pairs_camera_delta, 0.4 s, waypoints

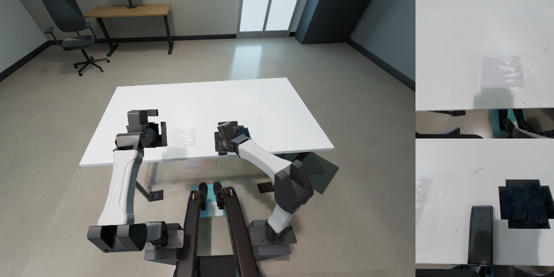R 98 49 892, -4 -11 99, 100 -7 3, 74. L -228 18 729, -2 -16 99, 100 -4 1, 74. Camera 810, -2 -63 -78

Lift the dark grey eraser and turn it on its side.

R: position x=-1 y=+8 z=+8 rotation rx=-1.3 ry=+0.9 rz=+0.0
